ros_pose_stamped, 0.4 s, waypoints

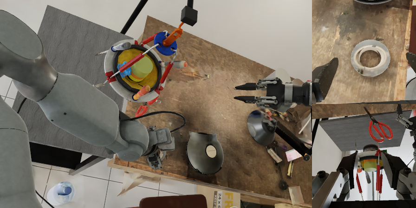R 475 -284 343, 11 66 -74, -99 16 0, 35. L 333 -177 64, 19 -61 -76, -96 -28 -2, 89. Camera 82 235 926, 40 -37 -84, 11 -89 44
right_pose: {position: {x: 0.4745, y: -0.2842, z: 0.3430}, orientation: {x: -0.604, y: 0.712, z: 0.234, w: 0.272}}
right_gripper: {position: 0.0349}
left_pose: {position: {x: 0.3333, y: -0.1772, z: 0.0643}, orientation: {x: 0.750, y: -0.566, z: 0.279, w: 0.199}}
left_gripper: {position: 0.0894}

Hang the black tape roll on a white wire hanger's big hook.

right_pose: {position: {x: 0.4745, y: -0.2840, z: 0.3431}, orientation: {x: -0.604, y: 0.711, z: 0.234, w: 0.273}}
right_gripper: {position: 0.0362}
left_pose: {position: {x: 0.3380, y: -0.1925, z: 0.0125}, orientation: {x: 0.762, y: -0.551, z: 0.275, w: 0.199}}
left_gripper: {position: 0.0895}
